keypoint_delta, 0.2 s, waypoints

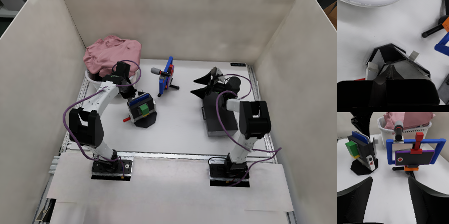R 159 780 596, -96 -6 28, 28 2 96, 70. L -179 837 570, 6 87 48, 87 -28 40, 0. Camera 988, 2 87 48, 100 -2 0

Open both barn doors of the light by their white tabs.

R500500500499500495501501504 L515502513510487518510490519
